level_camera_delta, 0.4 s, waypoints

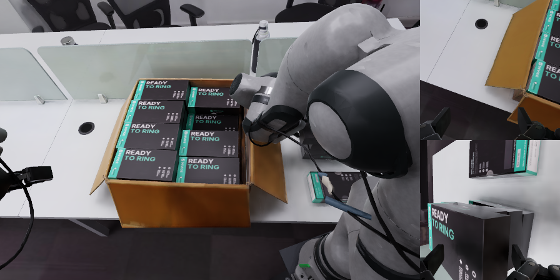R 309 713 506, 76 64 -3, -64 76 -1, 88. L -441 482 225, -14 88 45, 96 0 29, 89. Camera 859, -5 83 55, 100 6 0

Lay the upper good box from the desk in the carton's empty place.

R522513504503499492499
